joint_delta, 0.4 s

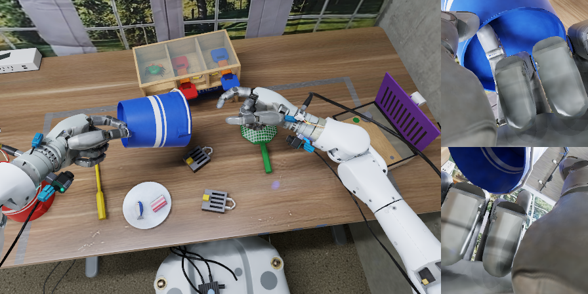R joints -50 -34 -16 -88 34 14 41, 507 -59 254, -28 96 -2, -94 -27 21, 37, tips -58 -139 234, -56 -186 236, -23 -143 136, -2 -144 133, 17 -150 125. L joints 59 32 -8 -142 -9 69 -34, 487 144 269, 1 -90 -43, 68 32 -66, 0, tips -70 158 213, -71 166 214, -45 148 126, -24 151 123, -4 157 116. Camera 158 3 772, 46 -6 -89, -15 -99 -1

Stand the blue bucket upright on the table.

R490517481472481490466499 L542416444500438506539500i500500500
